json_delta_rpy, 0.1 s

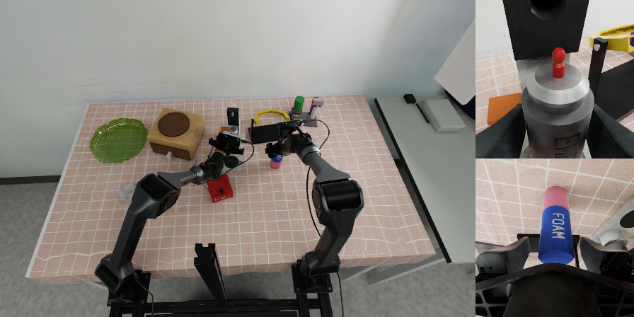R 431 -242 114, 50 8 -86, -17 99 0, 71. L 521 -66 92, 87 -40 -28, -42 -91 -1, 46. Camera -158 -44 950, 55 -3 -83, -6 -100 0

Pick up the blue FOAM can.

{"right": {"position": {"x": 0.2, "y": 0.5, "z": -0.1}, "grip": 0.33}, "left": {"position": {"x": -0.7, "y": 1.4, "z": 2.9}, "grip": 0.34}}
